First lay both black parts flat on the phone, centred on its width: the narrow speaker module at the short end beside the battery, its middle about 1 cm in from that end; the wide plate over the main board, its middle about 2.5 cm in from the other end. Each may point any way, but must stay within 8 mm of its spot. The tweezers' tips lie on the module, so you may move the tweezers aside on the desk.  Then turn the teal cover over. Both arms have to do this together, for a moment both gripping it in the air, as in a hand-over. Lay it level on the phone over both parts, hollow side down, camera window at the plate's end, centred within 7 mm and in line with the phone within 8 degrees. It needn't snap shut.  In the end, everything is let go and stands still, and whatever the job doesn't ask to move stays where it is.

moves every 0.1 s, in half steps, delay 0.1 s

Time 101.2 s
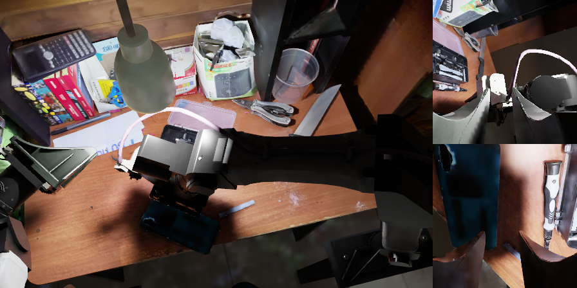C566 R485677294472595508531501595045 L447634307563501578530408477025

R500500500500500500540
R500500500500500500523
R500500500500500500507
hold
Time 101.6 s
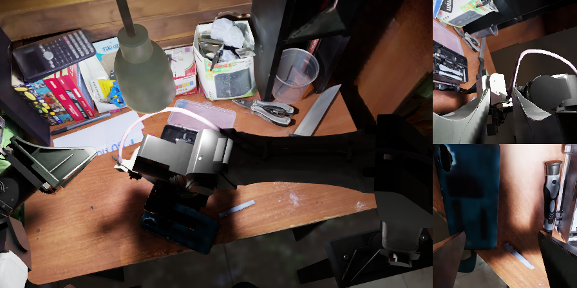C566 R485677294471595508531501595086 L447634307563501578530408477025

hold
hold
hold
hold
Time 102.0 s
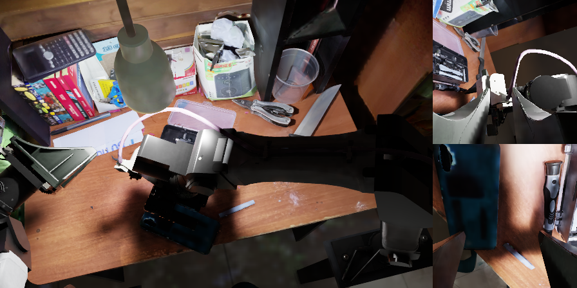C566 R485677294471595508531501595086 L447634307563501578530408477025

hold
hold
hold
hold
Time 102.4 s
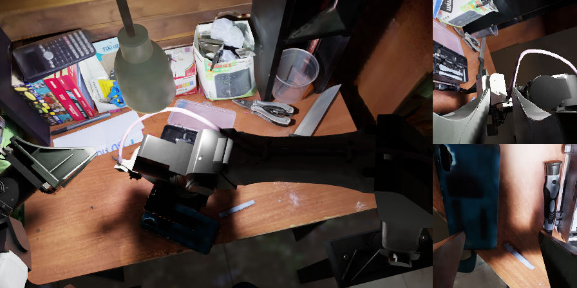C566 R485677294471595508531501595086 L447634307563501578530408477025

hold
hold
hold
hold
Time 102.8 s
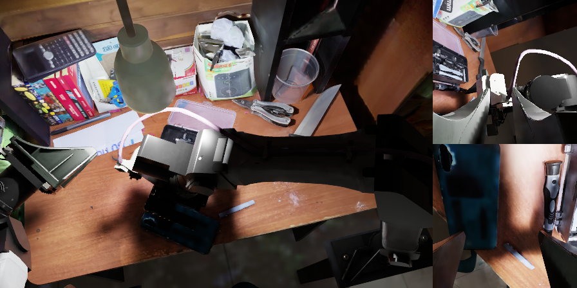C566 R485677294471595508531501595086 L447634307563501578530408477025

done
